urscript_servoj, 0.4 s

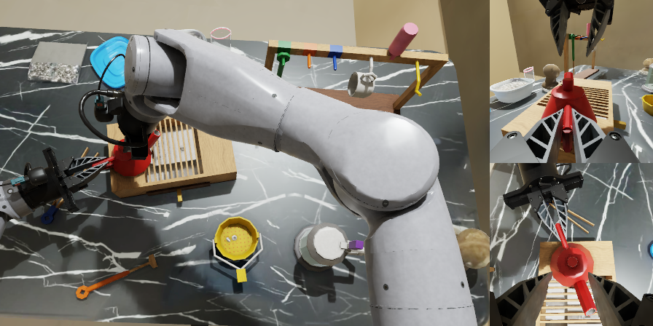R joints 0 -94 -15 -59 54 37 48, 416 210 186, -7 43 -90, 99 17 0, 39. L joints -85 32 109 -71 -56 -28 -62, 387 275 116, 52 -84 -14, -85 -53 0, 9. Camera 164 3 854, 30 -3 -95, 3 -100 4
servoj([-0.0012, -1.6322, -0.2537, -1.0375, 0.9413, 0.6524, 0.8418]) # right
rq_move(134) # right
servoj([-1.4849, 0.5604, 1.9024, -1.2350, -0.9694, -0.4876, -1.0892]) # left
rq_move(227) # left

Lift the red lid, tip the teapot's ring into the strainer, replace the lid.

servoj([-0.0502, -1.7016, -0.2799, -0.9367, 0.9283, 0.6259, 0.8473]) # right
rq_move(131) # right
rq_move(255) # left
